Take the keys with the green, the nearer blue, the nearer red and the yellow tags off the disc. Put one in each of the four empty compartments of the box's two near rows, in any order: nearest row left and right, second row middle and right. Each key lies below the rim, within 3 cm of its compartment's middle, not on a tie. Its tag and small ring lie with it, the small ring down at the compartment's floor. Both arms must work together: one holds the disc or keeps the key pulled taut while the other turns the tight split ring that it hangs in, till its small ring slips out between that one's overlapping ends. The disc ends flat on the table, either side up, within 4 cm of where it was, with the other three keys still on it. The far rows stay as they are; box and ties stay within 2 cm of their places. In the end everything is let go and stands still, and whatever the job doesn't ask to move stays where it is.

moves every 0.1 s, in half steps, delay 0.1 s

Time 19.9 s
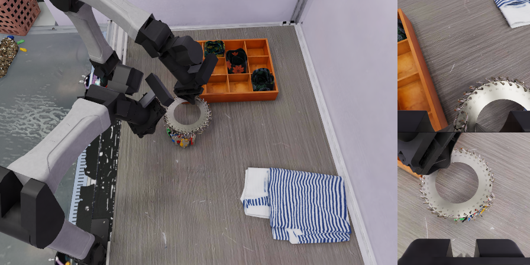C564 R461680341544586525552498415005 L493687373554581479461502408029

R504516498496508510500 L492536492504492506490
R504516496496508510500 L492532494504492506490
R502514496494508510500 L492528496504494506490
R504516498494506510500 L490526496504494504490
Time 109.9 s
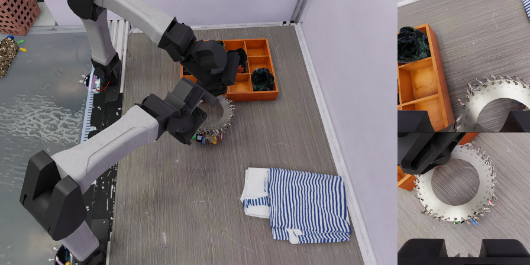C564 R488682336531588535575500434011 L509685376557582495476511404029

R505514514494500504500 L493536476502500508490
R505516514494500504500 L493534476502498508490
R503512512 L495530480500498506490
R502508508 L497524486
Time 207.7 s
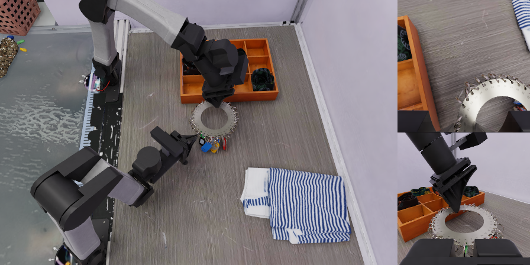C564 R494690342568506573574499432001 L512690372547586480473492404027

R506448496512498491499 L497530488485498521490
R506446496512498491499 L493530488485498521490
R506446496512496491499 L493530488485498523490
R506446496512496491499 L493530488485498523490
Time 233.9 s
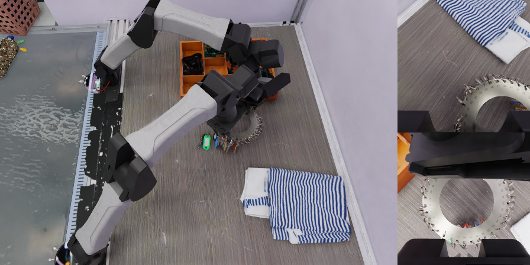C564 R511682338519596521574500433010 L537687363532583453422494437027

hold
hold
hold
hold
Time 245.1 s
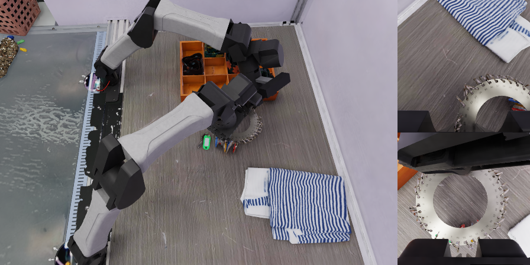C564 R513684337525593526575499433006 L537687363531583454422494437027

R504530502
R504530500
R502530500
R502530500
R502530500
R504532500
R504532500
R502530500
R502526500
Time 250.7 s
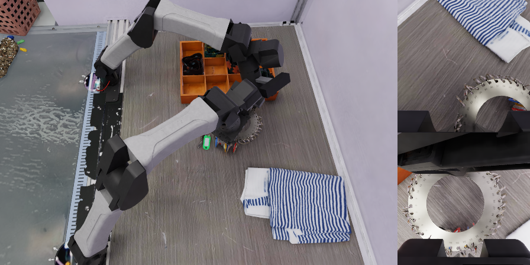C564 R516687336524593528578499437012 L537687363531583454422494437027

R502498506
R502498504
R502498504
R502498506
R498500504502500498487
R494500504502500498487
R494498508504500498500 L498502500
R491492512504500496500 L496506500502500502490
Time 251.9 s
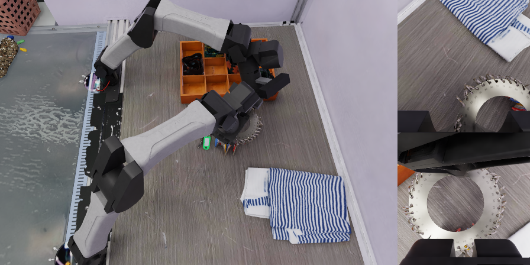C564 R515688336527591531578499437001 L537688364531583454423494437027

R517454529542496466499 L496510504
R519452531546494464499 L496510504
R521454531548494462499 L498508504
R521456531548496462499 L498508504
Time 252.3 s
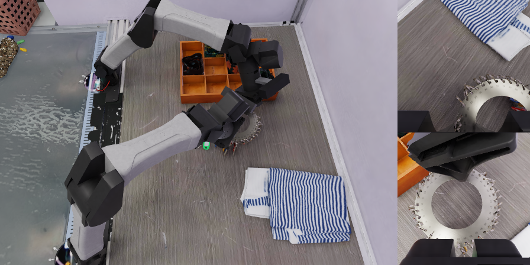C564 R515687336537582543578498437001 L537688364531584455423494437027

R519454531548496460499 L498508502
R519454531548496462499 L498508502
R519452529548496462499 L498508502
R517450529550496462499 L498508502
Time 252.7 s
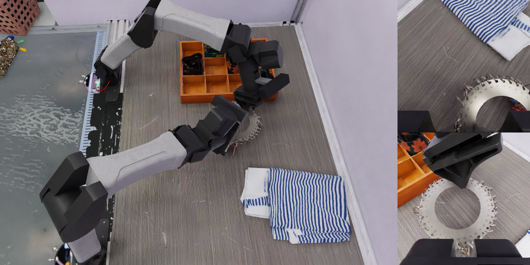C564 R515687336547568556578497438001 L537688364531584455423494437027

R515448527550496462499 L498508502
R513444527550496460499 L498508502
R513442525550496460499 L498508500
R511438523550496460499 L498506500
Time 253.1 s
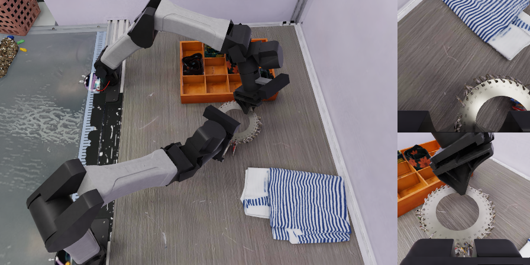C564 R515688336554552566578498438001 L537688364531584455423495437027

R509434522552496460499 L498504500
R507432520552496458499
R505432518552496458499
R505434518550496458499
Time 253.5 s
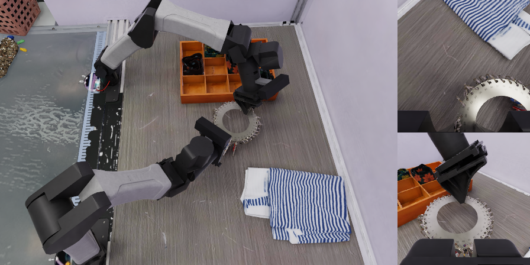C564 R515688336560532573578498437001 L536689364530584455423494437027

R505446516548494460499 L502500500
R501454514546494462499 L502496500500500498490
R497464512540494468499 L502496498
R494470510533496474499 L502496498
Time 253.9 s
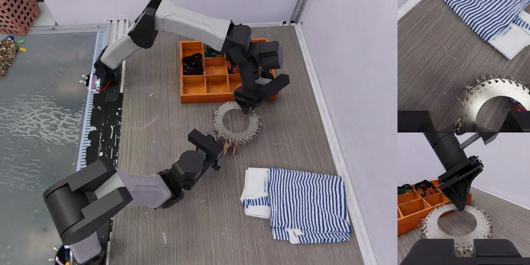C564 R516688336563512577577499437001 L537689364530584456423495437027

R492476508527496481499 L502494496
R492480506523496485499 L502494494
R490482506519496489499 L502492494
R490490506512496493499 L502492494496500498490
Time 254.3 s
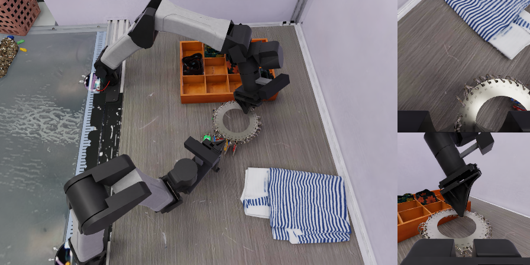C564 R516688337564501577577499436001 L537688364531584456423495437027

R488496505508494498499 L502492494
R488504503506494502499 L502490494
R488504503504494502500 L502490492494500498490
R488504503504496502500 L502490492494500498490
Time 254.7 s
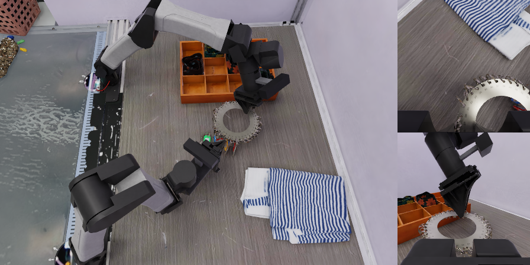C564 R516688337564498577577499436001 L537688364531584456423495437027

R488504503 L502490492
R488504503 L502490494
R488504503 L502490492
R488504503 L502490492
R488504503 L502490494
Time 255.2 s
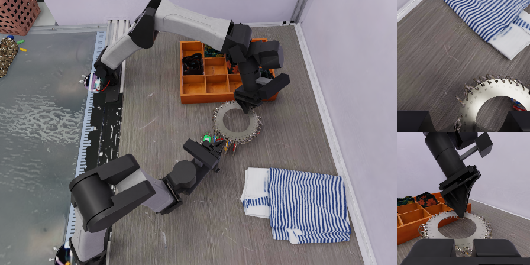C564 R516688337564498577577500436001 L537688364531584456423495437027

R490504504 L502490494
R492506504 L504490494
R494506504 L504490496
R494506504 L504490496
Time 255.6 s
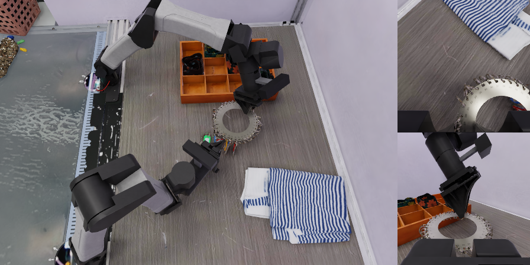C564 R515688336564497577577500436001 L537688364530584455423494437027

R496506502 L504490496
R496506502 L504490496
R496506502 L504490496
R494506504 L504490494
R494506504 L504490494
R496506502 L504490494
R496506502 L504490496
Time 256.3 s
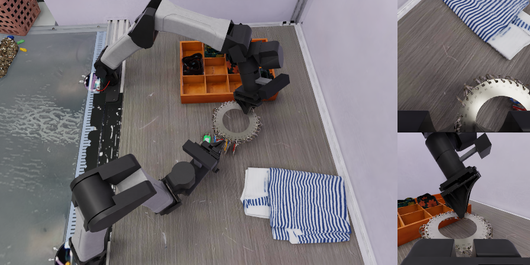C564 R515688336564497577577501436001 L537688364530584455423494437027

R496506502 L504490494
R496504502 L504490494
R496504502 L504490494
R496504502 L504490496
R496504502 L504490496
R496504502 L504490496
R496504502 L504488494
R496504502 L504488494
R492504498500498500514 L504488496
R488504493500496500512 L504490496
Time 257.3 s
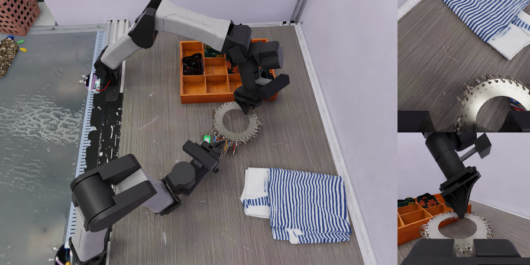C564 R515688336564497577577501436001 L537689364530584455422494437027

R488504491492496506511 L504490496
R492502490486496509500 L500492498
R501496488475496517500 L496494500
R505492486465494522500 L494494502
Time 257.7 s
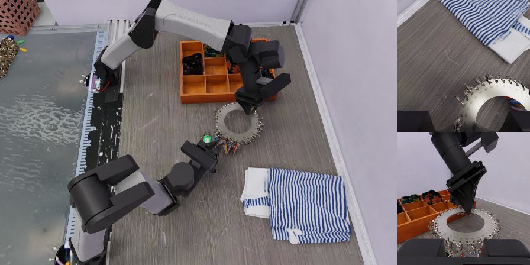C564 R512689336560501580580502440012 L538688363532583454423495436027

R511496486459494526500 L494494502
R511506486453494530500 L494494502
R503524482448494536500 L494494502
R495538476444494539500 L494494502
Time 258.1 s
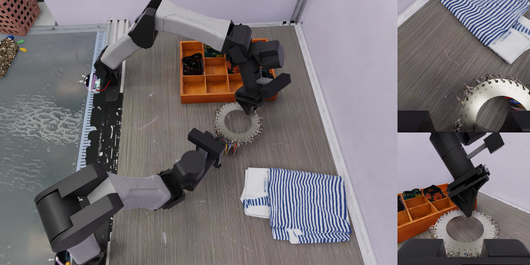C564 R515683337557516581582500443012 L538688363532583454423495436027

R491538472444492539500 L494494502
R489530469444492537500 L494494502
R487522471444492535500 L494494502
R485520473444492533500 L494494502
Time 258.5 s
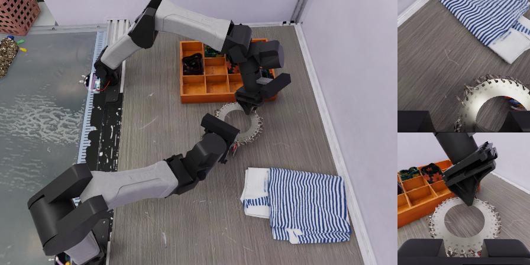C564 R516685337550539578584501446012 L538688363532583454423495436027

R483528475440492533500 L494494500
R479542471438492535500 L494494500
R473546469436492537500 L494494502
R469542469436490537500 L494494502
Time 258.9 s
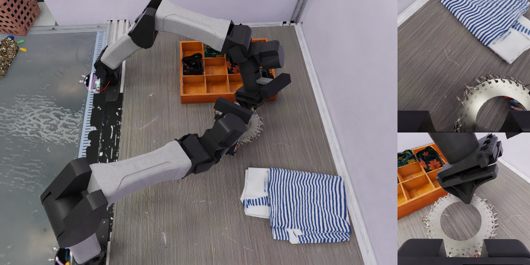C564 R519682337540561568586500450012 L538688363532583454423494437027

R472530467436490533500 L494494502
R472524465438490533500 L494494502
R470522461451494526500 L494494502
R468520458463496518500 L496494502
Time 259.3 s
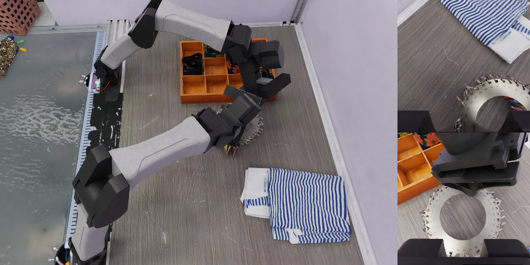C564 R520683339528580554589500454012 L538688363532583454423494437027

R468518456473498513500 L496494502
R480510467482498507500 L496494502
R491504480488498501500 L496494502
R495502484490498500500 L496494502
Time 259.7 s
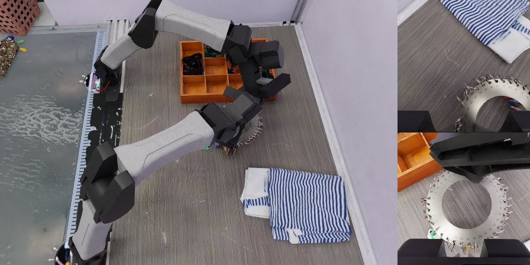C564 R516686335522586547589502454012 L538688363532583454423494437027

R497500484490498500500 L496494502
R497500484490498500500 L496494502
R497500484490498500500 L496494502
R497500486490498500500 L496494502
R497500486490498500500 L498492502
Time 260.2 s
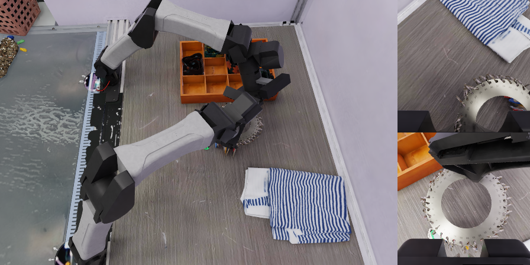C564 R516686335521586546589502454012 L537688363531583454423494437027

R499498488492498498500 L500494502
R500496492494498498500 L500494502
R500496494 L500494500
R500496494 L500494500
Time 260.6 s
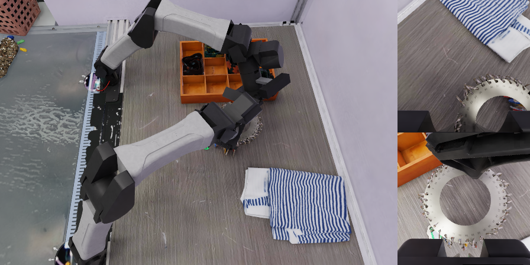C564 R515686334521587544589502454012 L537688363531583454423494437027

R500496494 L500494500
R500496494 L500494502
R500496496 L500494502
R500496498 L500494502
R502496498 L500494500
R502496498 L500496500
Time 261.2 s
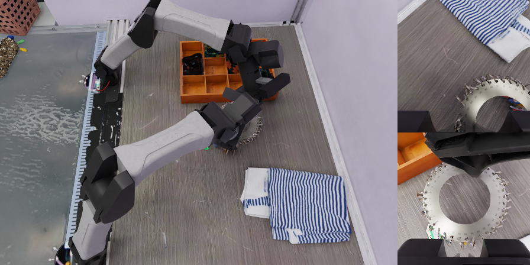C564 R515686334521588543589501455012 L537688363531583454423494437027

hold
hold
hold
hold
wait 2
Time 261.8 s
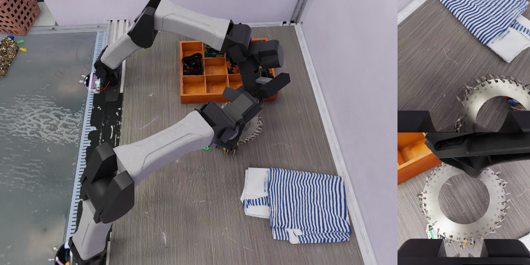C564 R516685333521588543589500455012 L537688363531583454423494437027

hold
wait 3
R498502506
R500504510
R499506514
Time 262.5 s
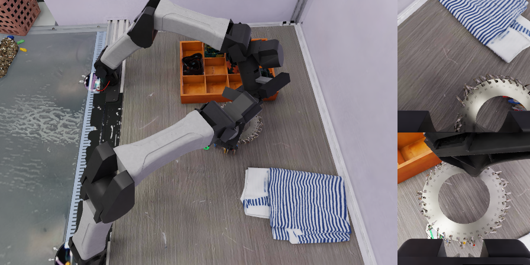C564 R515686334521588543589500455012 L537687363531583454423494437027

R499506514
R501506512
R504506510
R506506508
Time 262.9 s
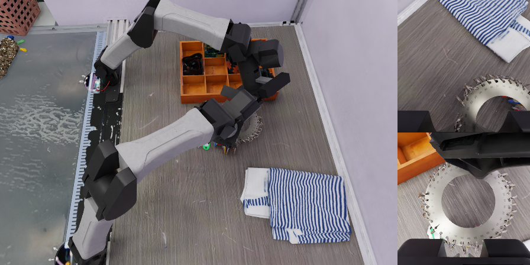C564 R515687335520588542590500457012 L537687363531583454423494437027

R508508508
R508504508
R508502508
R508498508
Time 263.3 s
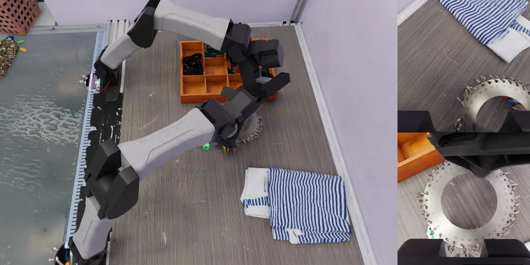C564 R515689335520589541590500457012 L537687363531583454423494437027

R508496508504504498500
R508496508504504498500
R508496508504504498500
R506496506
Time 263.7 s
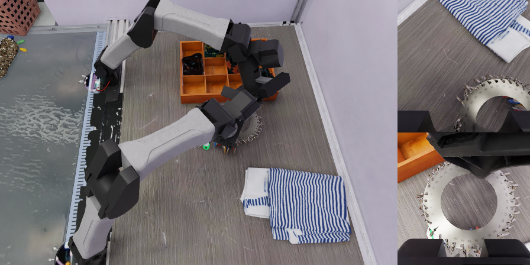C564 R515688336520589542590500457012 L537687363531583454423494437027

R506498506
R506498506
R506498506
R506498506
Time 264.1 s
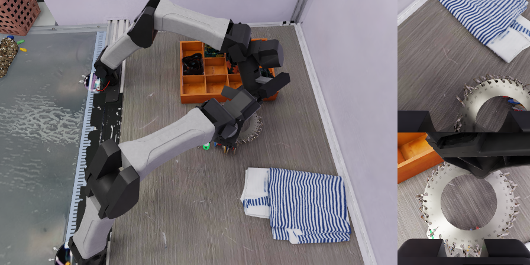C564 R515688336520589542590501456012 L537687363531583454423494437027

R506498506
R506498504
R504498502
hold
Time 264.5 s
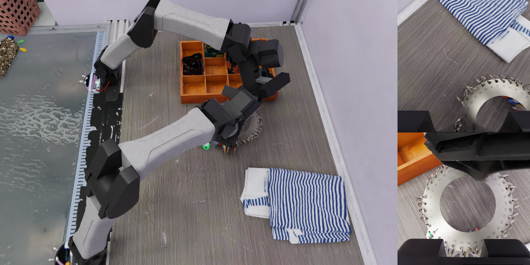C564 R516688336521588542590500455012 L537687363531583454423494437027

hold
hold
R500500500500500500487
R500500500500500500487
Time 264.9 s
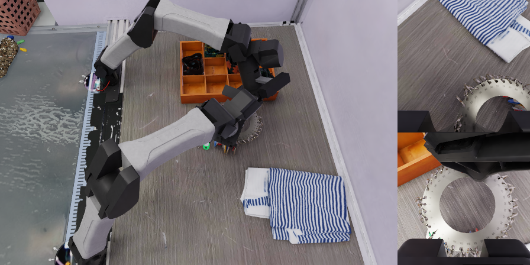C564 R516688337521588542589500455007 L537687363531583454423494437027

R502496502502500498500 L500504502
R506494504504500496500 L498506502502500502490
R511484513513510489500 L496510502
R517474521523518483499 L494512504504502504490
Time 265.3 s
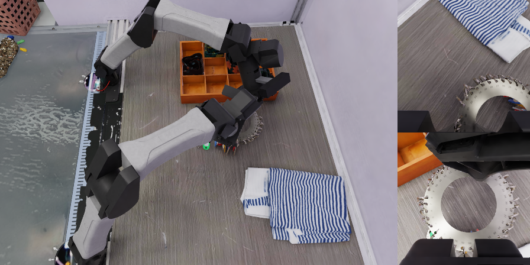C564 R516688337521588543589501455001 L537687363532583454423495437027

R519464523533524476499 L494516504504502504490
R519448523539528470499 L492514500502502506490
R519442521544528466499 L490512498502500506490
R517438521546526462499 L492512498502500506490
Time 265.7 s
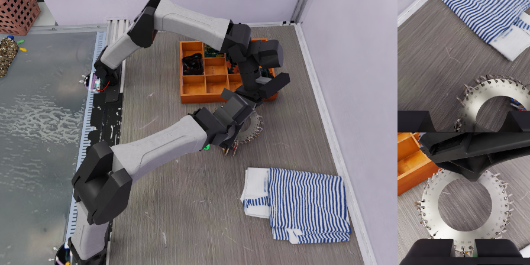C564 R515690338531582548584501445001 L538688364532584456423496437027

R519436521548516460499 L492512498502500506490
R519436521548508458499 L492512498502500506490
R521436521548502458499 L492512498502500506490
R521436521548500458499 L492512498500500506490
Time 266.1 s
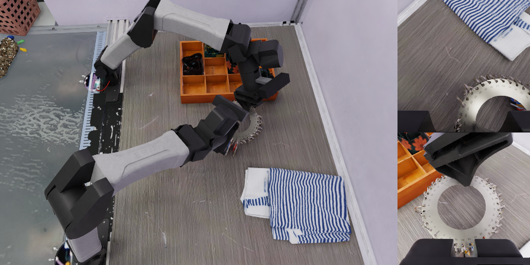C564 R514689338545569557579499438001 L537688364532584456423496437027

R519432521550498458499 L492512498
R519428521550496456499 L494512498
R519424519552496456499 L494512496
R517420517552496454499 L494512496
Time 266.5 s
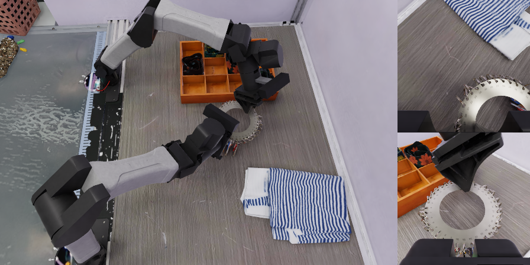C564 R514690338552555565578499438001 L537688365532584456423496437027

R515416515552496452499 L494512496
R513414513552496452499 L492512496
R512412511552496452499 L492512496
R514414511552496452499 L492512496
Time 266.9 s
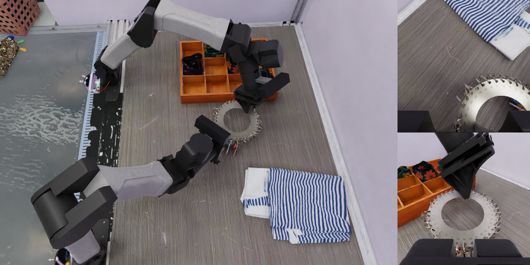C564 R514690339559534573578500437001 L537688365532584456423496436027

R512430509548496454499 L494508494
R504450504544496460499 L492506490
R500460500538498466499 L493502486496502504490
R498466498531498473499 L493502484496504504490
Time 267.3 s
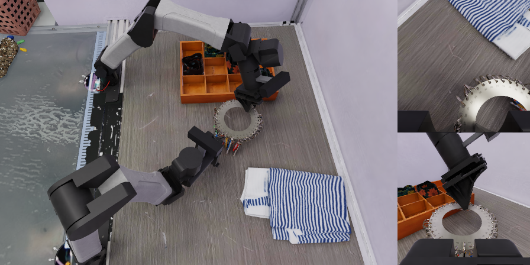C564 R515689339562512577578500437001 L538688366533584457424497436027

R496472498523498479499 L493500484496504504490
R496476496519496483499 L493500484494504504490
R496478496515496487499 L493498482494504504490
R494484496510498490499 L493498482494504504490
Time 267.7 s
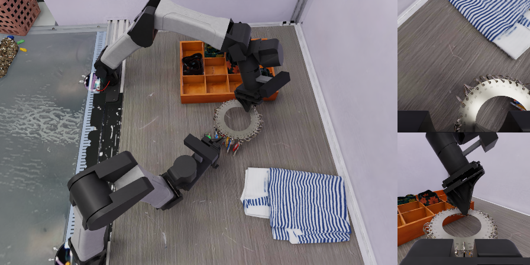C564 R515689340563500578578501437001 L538688366533584457424497436027

R494490494504498494499 L493496482494504504490
R492496494502498498499 L495494480492502502490
R492498494 L495492480492502502490
R492498494 L495492480492504502490
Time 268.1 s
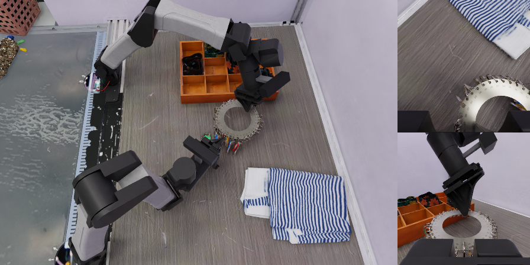C564 R515689340563498578578501437001 L538688366533584457424497436027

R492496494 L495494480492502502490
R492498494 L495494480492502502490
R492498494 L495494482492502502490
R494498494 L495492480492502502490
R494498494 L495492480492504502490
R492498494 L495494480492502502490
R492498494 L495492480492502502490
R494498494 L495494482492502502490
R494498494 L495494482492502502490
R494498494 L495494480492502502490
R494496494 L495494482492502502490
R492498494 L495492482492502502490
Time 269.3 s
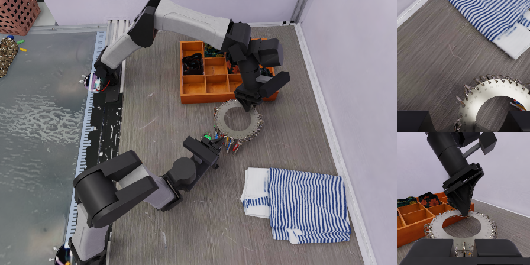C564 R515689340563498578578501437001 L538688366533584457423497436027

R494498494 L495494482494502502490
R494498494 L495494482494502502490
R494498496 L495494482494502502490
R494498494 L495494482494502502490
R494498496 L495494482494502502490
R494498496 L495494482494502502490
R494498496 L495494484494502502490
R494498496 L497494484494502502490
R494498496 L497494484494502502490
